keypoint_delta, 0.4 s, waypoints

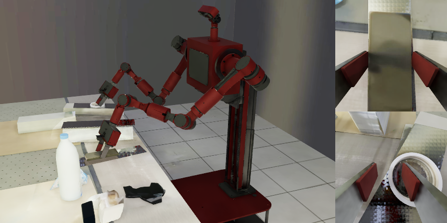R -441 791 2327, -58 76 -30, -46 0 89, 40. L -333 842 1714, -41 89 -20, -44 0 90, 71. Base. Head 0 45. Camera 875, 0 34 94, 100 0 0

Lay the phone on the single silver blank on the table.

R499503500498499504502499496 L499502502519501459486501534
